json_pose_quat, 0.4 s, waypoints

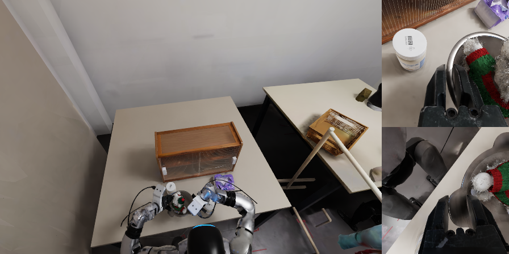R 196 37 146, -29 51 -81, 64 73 23, 23. L 277 143 145, 60 -55 -58, -52 -82 24, 10. Camera -65 49 1066, 68 -3 -74, -5 -100 -1
{"right": {"position": [0.196, 0.037, 0.146], "rotation": [0.227, -0.301, -0.903, -0.204], "gripper": 0.023}, "left": {"position": [0.277, 0.143, 0.145], "rotation": [0.229, 0.867, -0.192, 0.400], "gripper": 0.010}}

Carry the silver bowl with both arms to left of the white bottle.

{"right": {"position": [0.226, 0.109, 0.146], "rotation": [0.238, -0.240, -0.922, -0.187], "gripper": 0.000}, "left": {"position": [0.291, 0.228, 0.147], "rotation": [0.199, 0.877, -0.127, 0.419], "gripper": 0.000}}
